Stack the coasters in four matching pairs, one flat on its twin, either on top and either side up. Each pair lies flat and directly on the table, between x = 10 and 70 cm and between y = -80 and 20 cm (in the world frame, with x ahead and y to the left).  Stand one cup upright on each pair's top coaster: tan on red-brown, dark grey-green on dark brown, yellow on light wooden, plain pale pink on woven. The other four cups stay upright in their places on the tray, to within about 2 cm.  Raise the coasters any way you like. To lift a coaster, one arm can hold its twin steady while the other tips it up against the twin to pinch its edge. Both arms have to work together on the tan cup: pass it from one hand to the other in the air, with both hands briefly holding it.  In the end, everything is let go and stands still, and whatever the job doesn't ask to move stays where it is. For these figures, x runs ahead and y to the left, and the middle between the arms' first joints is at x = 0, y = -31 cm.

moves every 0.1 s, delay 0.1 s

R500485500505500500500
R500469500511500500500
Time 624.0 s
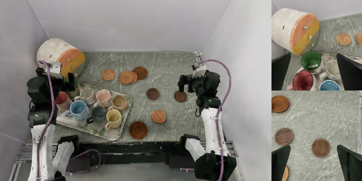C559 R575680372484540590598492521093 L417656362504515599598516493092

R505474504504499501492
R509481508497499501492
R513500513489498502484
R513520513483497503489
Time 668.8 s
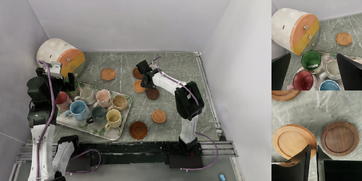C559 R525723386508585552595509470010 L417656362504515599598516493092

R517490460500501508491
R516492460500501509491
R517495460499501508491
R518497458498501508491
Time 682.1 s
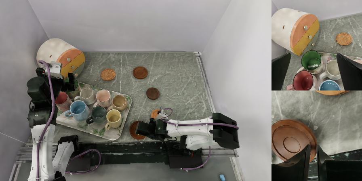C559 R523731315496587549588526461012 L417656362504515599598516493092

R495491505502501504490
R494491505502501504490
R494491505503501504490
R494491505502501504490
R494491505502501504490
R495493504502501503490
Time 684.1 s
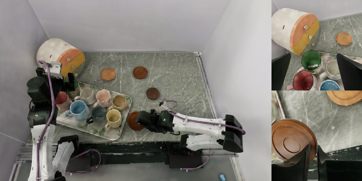C559 R521710327494584554582535456012 L417656362504515599598516493092

R507496533494492492490
R502503520494491494490
R496502522495490497490
R493500527496491499490
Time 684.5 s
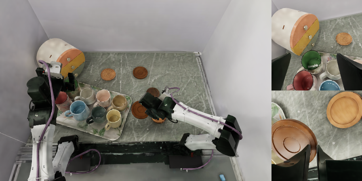C559 R526709337501585552585527455012 L417656362504515599598516493092

R491498538496492501490
R490499532497493502490
R488500532498492502490
R488501533498491502490
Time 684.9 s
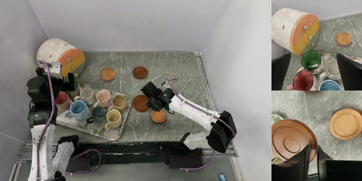C559 R527708348503586550585524453012 L417656362504515599598516493092

R488500542498492503490
R489501535498494503490
R488502534499493503490
R488502535499492503490
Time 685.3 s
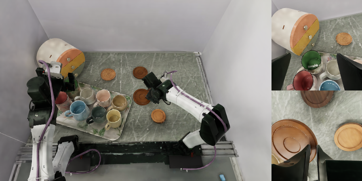C559 R528709359505587549586522453012 L417656362504515599598516493092

R489502543499493503490
R490502537499494504490
R489503536499494504490
R489503537499493504490
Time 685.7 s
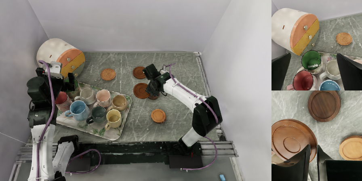C559 R528709371505588548586520453012 L417656362504515599598516493092

R489503545499494503490
R491504536499494503490
R491506535499494503490
R491506534499494503490
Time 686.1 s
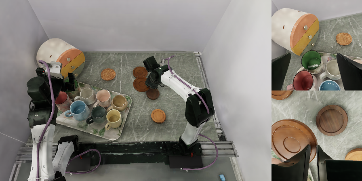C559 R528710383506588547586520453012 L417656362504515599598516493092

R492505543499494503490
R493507534499495502490
R494509532498494502490
R494510532497494502490
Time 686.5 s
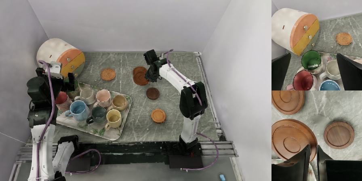C559 R528711395506587548586520453012 L417656362504515599598516493092

R493510541497494502490
R495510532497495502490
R496516528496495502490
R495517524496494502490
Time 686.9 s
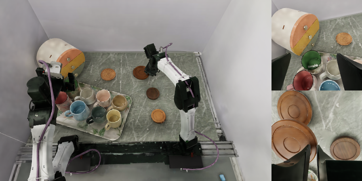C559 R529713407507588548586519452012 L417656362504515599598516493092

R493516528497494502490
R494517526498495502490
R494515516497495502490
R493515508497495503490
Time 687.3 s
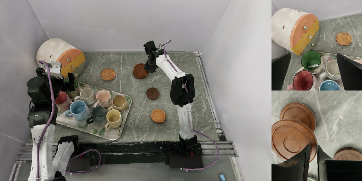C559 R529716415508588547586518453012 L417656362504515599598516493092

R493515504498495503490
R493516503498495503490
R492517504498495503490
R492520504499495504490
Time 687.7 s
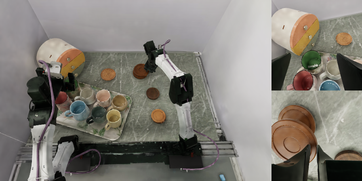C559 R529718416508588546587517453012 L417656362504515599598516493092

R492520505499495504490
R492519506500495504490
R492519505499495504490
R493519503499495504490
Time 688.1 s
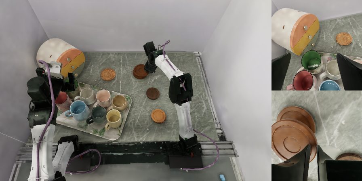C559 R529720418508588547587517453012 L417656362504515599598516493092

R493518501498495503490
R493516500498496503490
R493513501498496503490
R492513501499496503490
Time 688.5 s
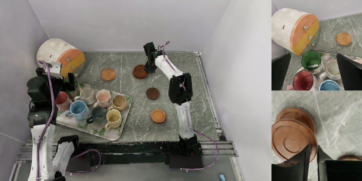C559 R529721418508588546587517453012 L417656362504515599598516493092

R492512501499496503490
R493510501499496503490
R495508500499497503490
R497505499499498502490
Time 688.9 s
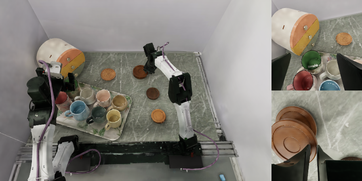C559 R527724418505589546588519455012 L417656362504515599598516493092

R499502499
hold
hold
hold
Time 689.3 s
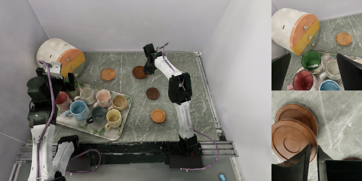C559 R527725418503589545588519456012 L417656362504515599598516493092

hold
R502499509
R503499517501500501490
R503498517
R504499514
R502499509
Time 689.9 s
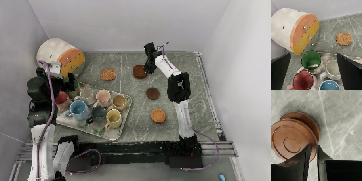C559 R528727422503589546587520455012 L417656362504515599598516493092

R499500507
R498503503
R499505500
R499505500
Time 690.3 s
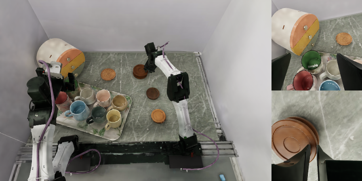C559 R528728424503589546588520456012 L417656362504515599598516493092

R499506501
R499507500
R499506500
R499506500
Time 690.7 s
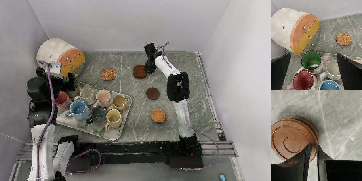C559 R528730424502589546588520456012 L417656362504515599598516493092

R499505499
R499501500500500500514
R499500500500500500511
R499500500500500500510
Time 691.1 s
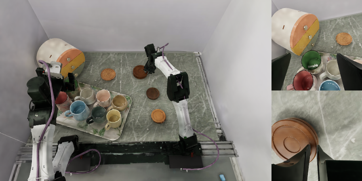C559 R528731424502589546588520456022 L417656362504515599598516493092

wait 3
R499483500503500501500
R499465500506500502500
R495448492506497500500
R490431485506494498500
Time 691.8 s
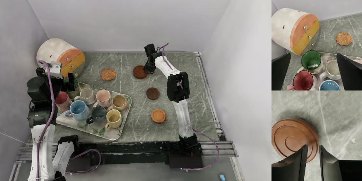C559 R528730424502588547587521456022 L417656362504515599598516493092

R483429473505490495500
R477434466504487493500
R474447460503485490500
R476459457502484488500
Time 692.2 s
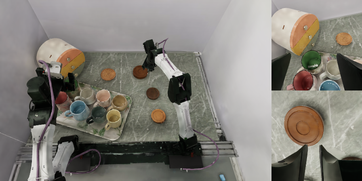C559 R522715418499587549592520466022 L417656362504515599598516493092

R481468455501484486500
R487474458501486486500
R487474458501486486504
R485473458502486486500
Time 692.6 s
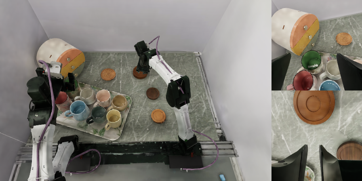C559 R515710408500587549597512480023 L417656362504515599598516493092

R487474460502487487500
R487475458502486486500
R487475457502485486500
R491476460502487487500
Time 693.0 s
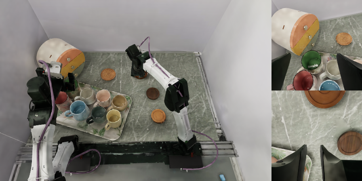C559 R506707396501587549600501497026 L417656362504515599598516493092

R489477459502486486500
R489477458502486486500
R491478461503487486500
R490477459503486487505
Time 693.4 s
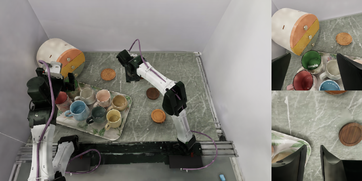C559 R499705384503588548599490513026 L417656362504515599598516493092

R489475460504486487505
R491475463504487488500
R490478464504487489500
R491480468504488490500
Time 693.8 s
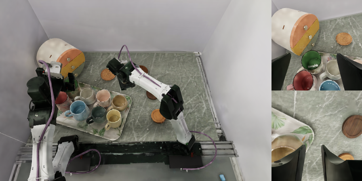C559 R493705374504588548595481526030 L417656362504515599598516493092

R494483473504490491500
R496485477505491492500
R500485486505495494500
R503490492505497495500
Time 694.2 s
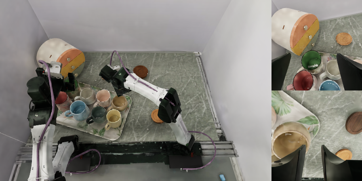C559 R488704365504587549589475538030 L417656362504515599598516493092

R507495496504499496500
R508498497504499496500
R506500496503499496500
R504497497504499498500
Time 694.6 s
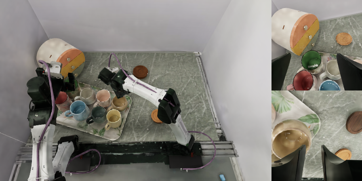C559 R489707364506587548588472538030 L417656362504515599598516493092

R502496498505499499500
R502498497505499498500
R503495497505499499500
R502490498505499499500
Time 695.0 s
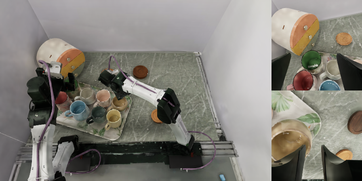C559 R489710364507587548588472539030 L417656362504515599598516493092

R503488498505499499500
R503485499505499500500
R503485499505499500500
R504485499505499499500
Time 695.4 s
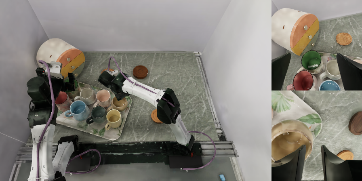C559 R489711364507587549588472539030 L417656362504515599598516493092

R503485498504500499500
R503488499503500500500
R503493499
R503498500
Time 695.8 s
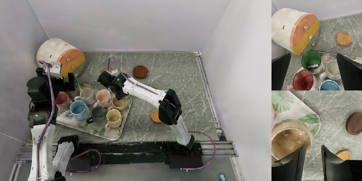C559 R489707364506585553587470539030 L417656362504515599598516493092

R503501499
R502503499
R502503500
R501503500
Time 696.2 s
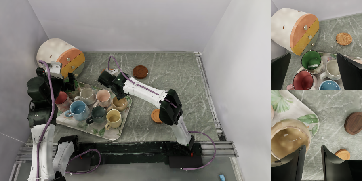C559 R489707363506585553587470539030 L417656362504515599598516493092

R500502500
R500502500
R500502500
R500502501
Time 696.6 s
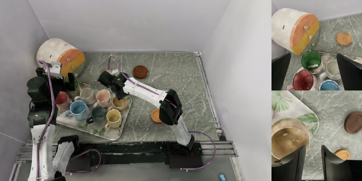C559 R489707363506585552587470539030 L417656362504515599598516493092

R499502501
R499502500
R499502500
R499502500
hold
R499510500
R499518500
R499524500
R498524501
R496519503
R494513503502500503500
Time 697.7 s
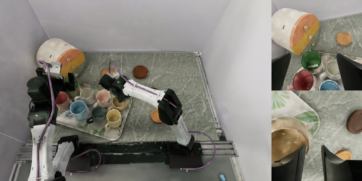C559 R491714362509586551586468539030 L417656362504515599598516493092

R495510503502500503500
R495508503502500503500
R497509503
R498508503
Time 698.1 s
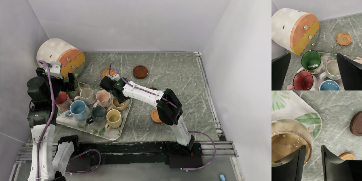C559 R491718363508585551586468539030 L417656362504515599598516493092

R498507503
R498507503
R498504503
R498502503
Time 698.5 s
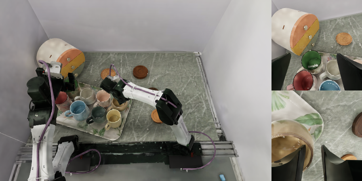C559 R491720363508585551587468539030 L417656362504515599598516493092

R498500503501500502470
R498500502501500502470
R499500502501500502482
R499499502501500501495
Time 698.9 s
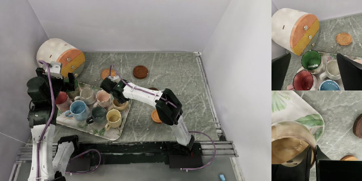C559 R490720363508585552587469539006 L417656362504515599598516493092

R499499502501500501495
R499499502500500501495
R499499502
R499499502
R499499502
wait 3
R502485502 L514505499498504500500
R504471504 L527511497496507500500
R505457505 L539516496495510499489
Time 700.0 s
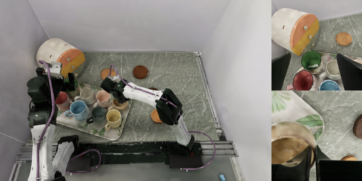C559 R491720363508586551587469539006 L420656362507515599598517490092

R504443504 L543521494493511499489
R501442502 L536524494492508499491
R511454506501497501495 L535526495491507499492
R523468512500495499495 L535527495490507498492
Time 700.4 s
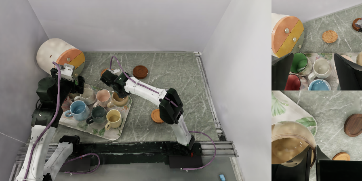C559 R491707367506585553588471538006 L434659360522519596595517475079

R530477516499494498495 L534527496490507498495
R534478522500494499495 L535529497489507499492
R531478524501492501495 L537530497490508499493
R525479522502491503495 L536528497490507499494
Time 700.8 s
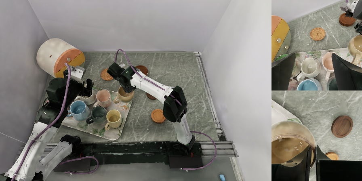C559 R502705374508586550586468541006 L446664359533525591592514463068

R522480523503490504495 L537528497491508499492
R519480525503489504495 L538524498492508498493
R516481524503490504495 L537522499493507498495
R513481522503490504495 L538521499494508498493
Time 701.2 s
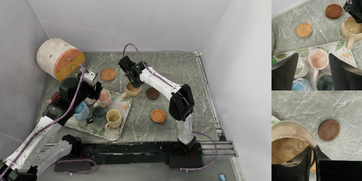C559 R512704382505587549583469546006 L458672358543534584587511451061

R511482519503491504495 L540520500495508497493
R507482515503491504495 L538518500495508497495
R501482509504493504495 L540519501495508497493
R496482504504495504495 L541518501495508497493
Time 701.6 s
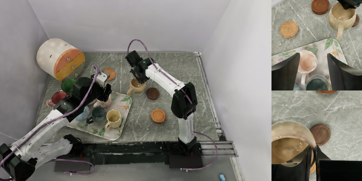C559 R517704387503587549581469550006 L469679358549539578582508444053

R492482500504496504495 L541516500496508496495
R491483499504497505495 L540517501496508496495
R491482499504497505495 L537515503497507495495
R491482499504497505495 L534513503498507495500
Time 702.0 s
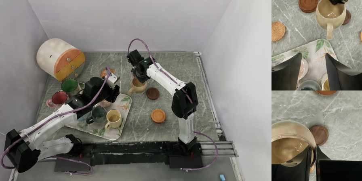C559 R518703388502587549580469551006 L479685359555544571578505437045

R493484500504498504495 L531511502498507495500
R495488501503499503495 L522506499499505495500
R496495501 L518505500500504496500
R496500501 L515505501500503496500
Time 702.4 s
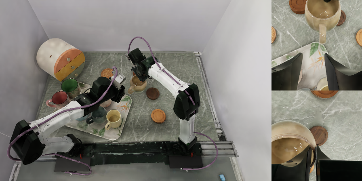C559 R517699388499586551581471551006 L486689361559544568575503434043

R496501501 L514508502500502497500
R497501501 L513511501499502498500
R497501501 L512510500499502498500
R497501501 L512509500499502498500
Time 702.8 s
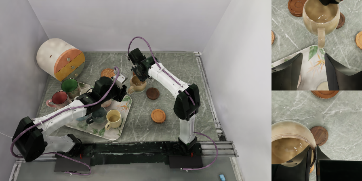C559 R517699387498586551581471552006 L489691362559543568574503433043

R498501502 L511509500499502498500
R499501502 L510509500499502498500
R499501502 L508507498499502498500
R500502501 L507505496499502498500
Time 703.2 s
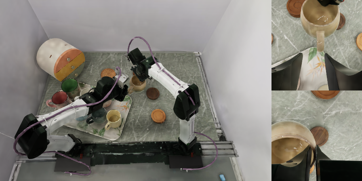C559 R516699388498585552581471552006 L490693364559543568574502433043

R500502501 L506503495499502498500
R500503501 L506504495499502498500
R500503500 L505504495
R501504500 L505504495
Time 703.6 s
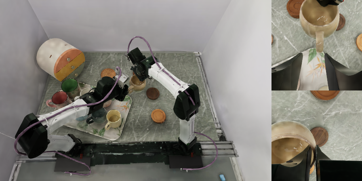C559 R516698388497585552581471551006 L491693364560542568574502433043

R501504500 L505504495
R501504500 L504502497
R501504500 L502501498
R501502500
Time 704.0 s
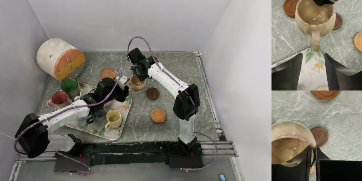C559 R516699388498586552580471552006 L492693363562542567573501432043

hold
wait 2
L503509502500499501500
L506517504500498501500
L507520505
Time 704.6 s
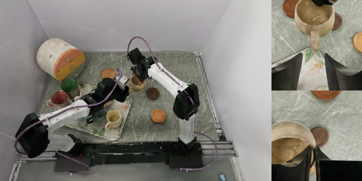C559 R516699388498586552580471552006 L493695362562543566573500431043

L505518507
L504509510502497499500
L504503511503497498500
L503503511502497499500
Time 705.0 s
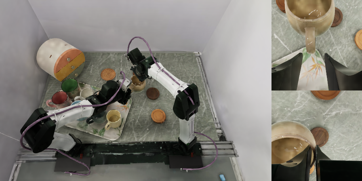C559 R516699388498586552580471552006 L495702363562545565573500431043

L501502509502497499500
L501503508502497500500
L501502508502497499500
L501504509502497500500
